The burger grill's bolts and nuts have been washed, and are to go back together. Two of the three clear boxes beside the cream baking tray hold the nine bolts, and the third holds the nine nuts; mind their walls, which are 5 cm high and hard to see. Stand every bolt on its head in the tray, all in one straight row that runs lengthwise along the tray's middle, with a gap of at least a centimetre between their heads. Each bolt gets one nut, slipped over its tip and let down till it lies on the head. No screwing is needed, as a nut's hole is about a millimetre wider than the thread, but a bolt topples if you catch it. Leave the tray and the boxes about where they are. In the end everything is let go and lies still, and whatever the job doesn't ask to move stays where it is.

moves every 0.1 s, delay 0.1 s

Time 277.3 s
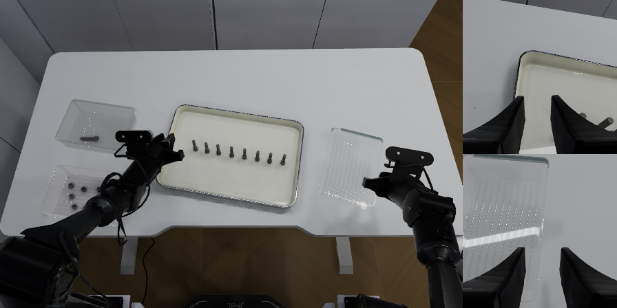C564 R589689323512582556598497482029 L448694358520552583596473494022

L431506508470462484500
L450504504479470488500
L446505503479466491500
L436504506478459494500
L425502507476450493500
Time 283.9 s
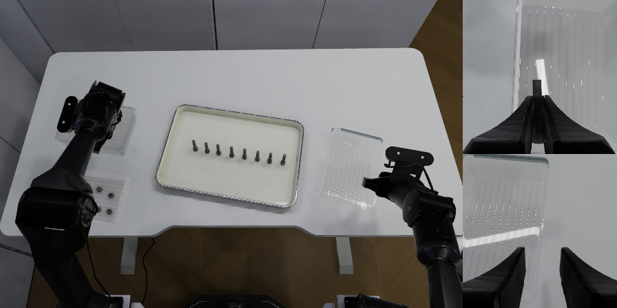C564 R589689323512582556598497482029 L414694358462591515513490599006

L574498477504517499494
L572498478505519500494
L571498479505519501494
L569512481502519501494
L568526482499518501494
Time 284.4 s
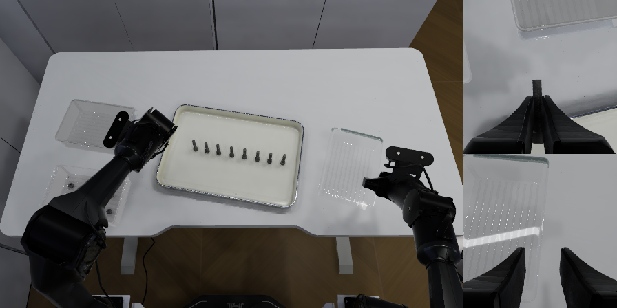C564 R589689323512582556598497482029 L443695347468591526537487592006

L560539483495514501494
L553547484492511502494
L531539488493506504494
L514527493494502504494
L500514500496497503494
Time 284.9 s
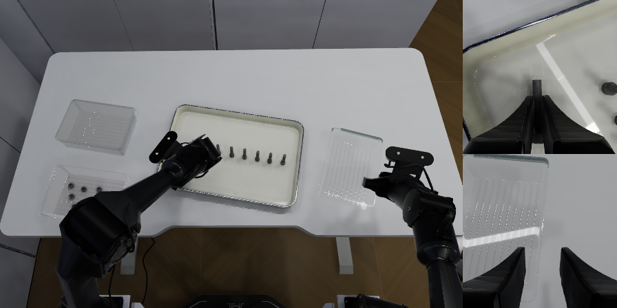C564 R589689323512582556598497482029 L463709340468592523552497585006

L493508503497495502494
L493504502499496501494
L495502501
L498501500500499500516
L499501499500499500516
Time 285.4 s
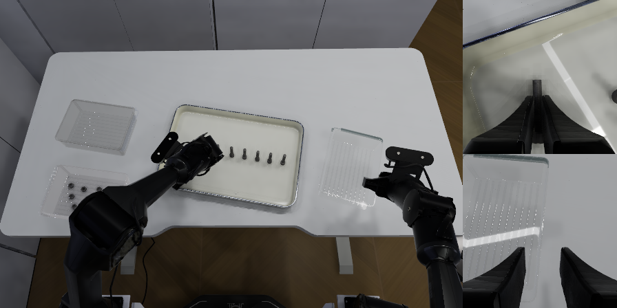C564 R589689323512582556598497482029 L462712341466592519550500587008

L499501499500499500511
hold
hold
hold
hold
hold
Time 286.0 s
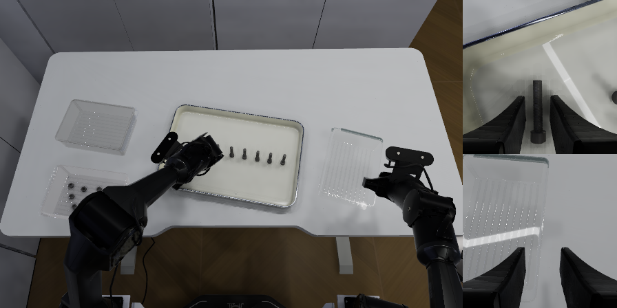C564 R589689323512582556598497482029 L462712341466592519549500587021

hold
hold
L500496500499500497500
L500490501498499493500
L500485501494498483500
L501480502490497475500
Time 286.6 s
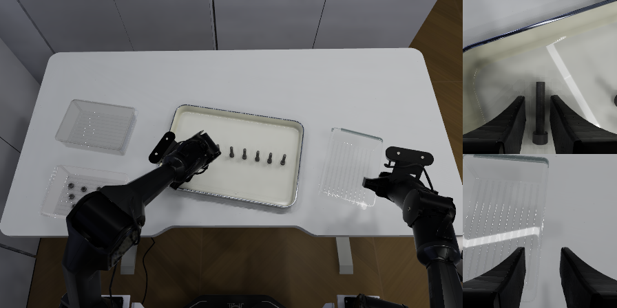C564 R589689323512582556598497482029 L461711340469594516546500589021

L502480504488497465505
L504481505487497459505
L503492502487498460500
L504501500489498463500
L505505497492499472500
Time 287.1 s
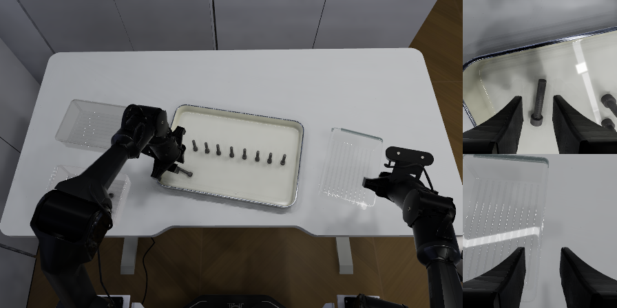C564 R589689323512582556598497482029 L458706342516599496536498593025

L504508494494500481500
L504505495496501490500
L503502498498501495500
L503498503500501497500
L503495507501501497500
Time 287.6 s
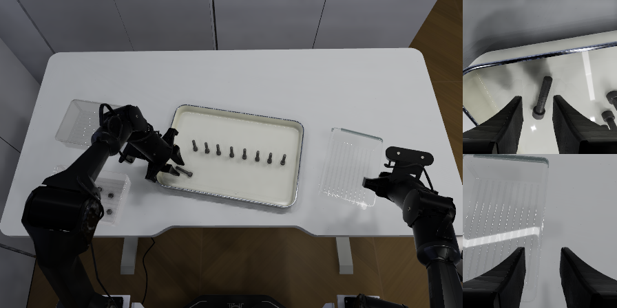C564 R589689323512582556598497482029 L458708341537592489533498594025

L503495506502502498500
L503496505
L502497503
L502497503
L502497503
L502497503
L502498503
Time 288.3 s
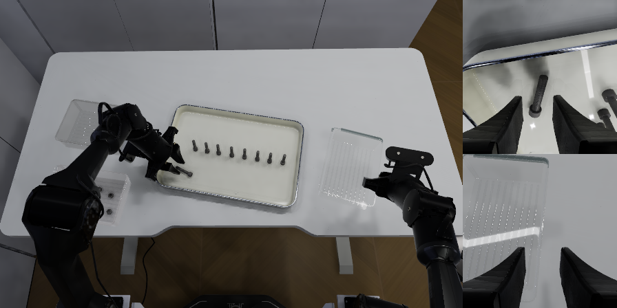C564 R589689323512582556598497482029 L459707342538592489533497594025

L502498502
hold
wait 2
L501502501499500499500
L501505501
L501510500496500499500
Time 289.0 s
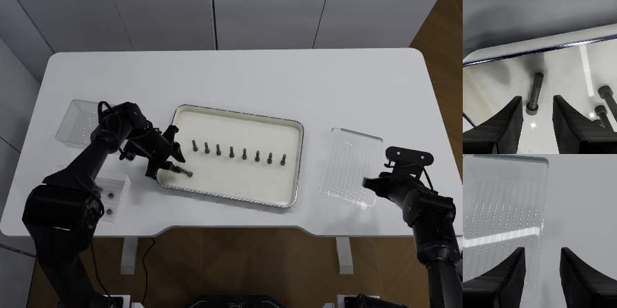C564 R589689323512582556598497482029 L459707342538592489534497594025

L501514500495500500500
L500513500495500500500
L500510500496499500500
L500505500
hold
